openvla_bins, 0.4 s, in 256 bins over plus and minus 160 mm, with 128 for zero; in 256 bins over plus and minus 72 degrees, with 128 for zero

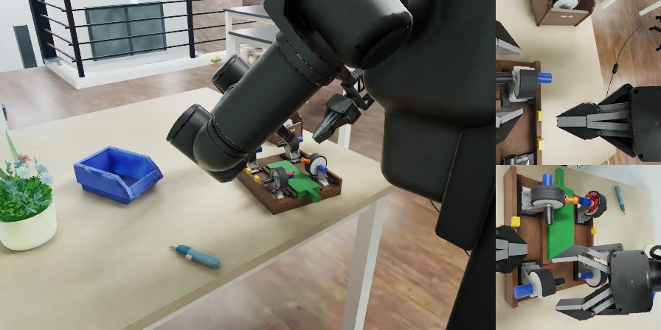R 191 -77 1089, -66 75 1, -46 -41 79, 0. L 102 -76 1103, 53 50 68, 49 47 -73, 62. Camera 551, 0 -88 -47

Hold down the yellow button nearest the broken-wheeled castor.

111 153 132 129 128 128 0 136 138 140 127 128 127 148
